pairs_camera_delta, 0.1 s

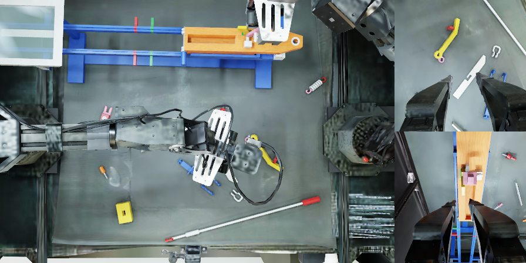R 104 -220 557, -10 -1 99, -2 100 1, 15. L 78 51 664, 54 23 81, -30 95 -6, 32. Camera 839, 0 -2 -100

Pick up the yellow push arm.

R: rotation rx=+0.1 ry=-0.1 rz=+0.0 grip=-1 | L: position x=+15 y=+17 z=+18 rotation rx=+8.9 ry=-0.9 rz=+7.0 grip=-1
